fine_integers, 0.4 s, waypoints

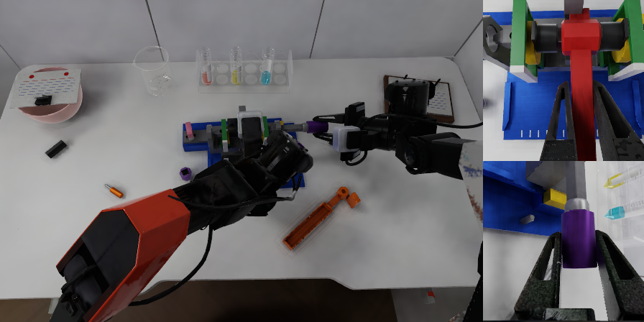R 452 -150 102, 43 77 -46, 70 4 71, 25. L 395 -1 99, 78 5 -62, 6 -100 0, 16. Camera 68 17 696, 46 -1 -89, -1 -100 0
45151,-14969,10190,-14290,-22118,-15898,2465,39531,-108,9866,-27993,-884,-13530,1602

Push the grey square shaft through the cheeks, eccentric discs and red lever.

45245,-13755,10091,-14322,-22097,-15828,1390,39619,221,9921,-27862,-798,-13588,0
